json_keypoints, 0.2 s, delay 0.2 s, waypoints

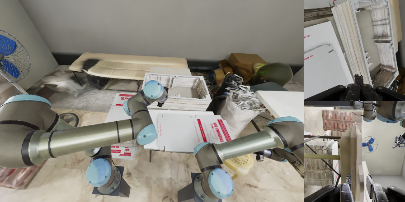R 314 -629 18, 26 97 0, 0 0 100, 30. L 414 -19 377, 61 -24 -75, 69 -29 66, 0. Camera -124 37 912, 69 4 -72, 7 -100 2
{"right": {"points": [283.1, -744.5, 17.3, 314.1, -628.5, -7.6, 314.2, -628.6, 42.6]}, "left": {"points": [340.4, 9.6, 467.5, 421.1, -22.2, 384.0, 407.3, -16.5, 370.8]}}

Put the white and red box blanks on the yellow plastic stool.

{"right": {"points": [287.7, -728.7, 18.5, 318.8, -612.8, -0.6, 318.9, -612.8, 37.5]}, "left": {"points": [341.0, 10.1, 467.7, 421.1, -22.2, 383.8, 407.2, -16.4, 370.7]}}
